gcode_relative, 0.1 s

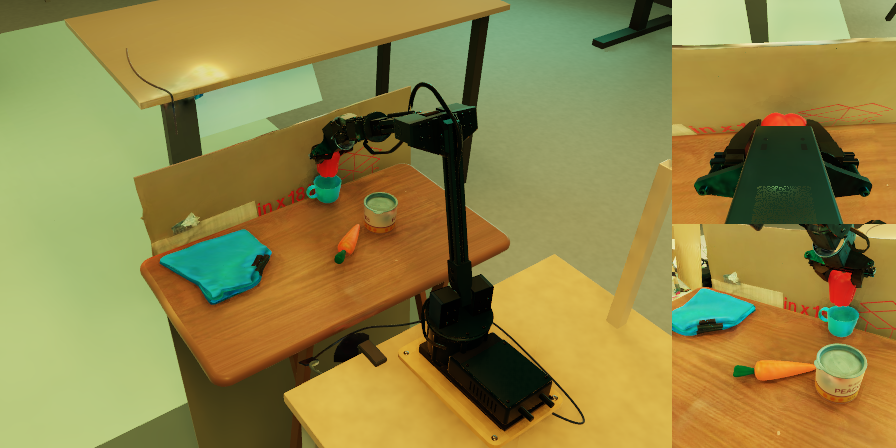R 442 -61 116, 71 -9 -70, -8 -100 4, 42. Camera -501 563 818, 65 -45 -61, -56 -83 0

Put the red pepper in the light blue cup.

G91 G1 X0.0 Y1.2 Z-4.1 A0.3 B0.3 C0.1 S31.1
